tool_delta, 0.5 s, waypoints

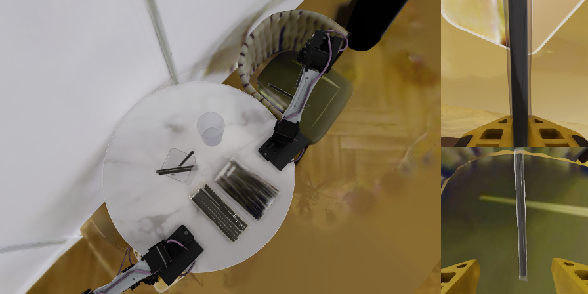R 440 1216 761, 16 92 37, 92 0 -40, 57. L -289 1421 -274, 42 88 -21, 42 2 91, 10. Camera 1112, 0 97 25, 100 0 0

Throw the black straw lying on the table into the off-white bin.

R500500500500500500499 L491509503497497503495
